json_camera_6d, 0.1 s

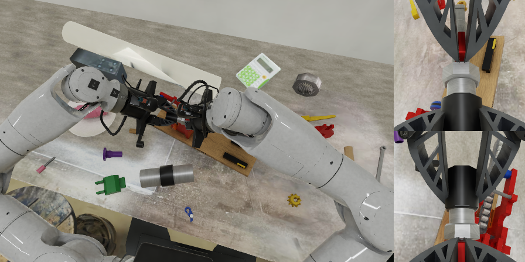R -17 -29 760, -44 2 90, 21 -97 12, 4. L -70 -38 785, 73 25 63, -22 97 -12, 26. Camera 965, 0 -39 -92
{"right": {"position": [-0.017, -0.029, 0.760], "rotation": [-0.872, -0.246, -0.423, 0.214, -0.969, 0.123], "gripper": 0.004}, "left": {"position": [-0.070, -0.038, 0.785], "rotation": [0.644, 0.048, -0.764, -0.220, 0.967, -0.125], "gripper": 0.026}}

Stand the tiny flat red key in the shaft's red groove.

{"right": {"position": [-0.015, -0.030, 0.760], "rotation": [-0.862, -0.253, -0.440, 0.221, -0.968, 0.123], "gripper": 0.000}, "left": {"position": [-0.070, -0.038, 0.786], "rotation": [0.644, 0.047, -0.764, -0.220, 0.967, -0.126], "gripper": 0.000}}
